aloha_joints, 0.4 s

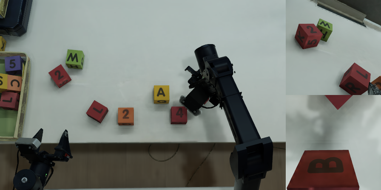R joints 15 114 98 -72 1 -121, 374 -198 75, 0 0 -100, 68 73 0, 43. L joints 6 2 1 -11 19 -22, 232 266 108, 95 -22 -23, -10 -89 44, 88. Camera 49 -4 1361, 24 0 -97, 1 -100 0
[0.097, 0.041, 0.019, -0.192, 0.334, -0.380, 1.00, 0.258, 1.982, 1.717, -1.259, 0.011, -2.120, 0.49]

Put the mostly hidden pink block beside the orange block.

[0.097, 0.041, 0.019, -0.192, 0.334, -0.380, 1.00, 0.260, 1.974, 1.826, -1.388, 0.010, -2.119, 0.30]
